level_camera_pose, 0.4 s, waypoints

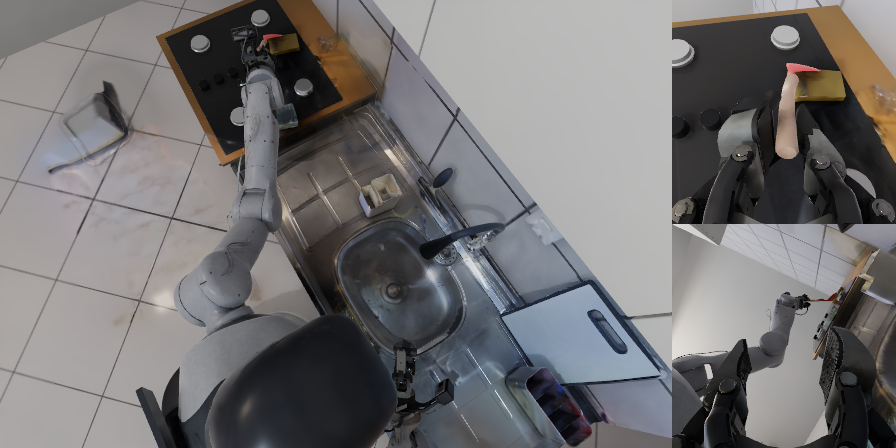R 168 1003 -2, -2 -35 93, 32 88 34, 58. L -232 956 867, -16 33 93, 97 -11 20, 10. Camera 1203, 0 95 31, 100 0 0
R542751250498465593532588534058 L442739467484533593597489520010

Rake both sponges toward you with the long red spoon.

R542751250498465594532588534058 L449735455470538588593491536000
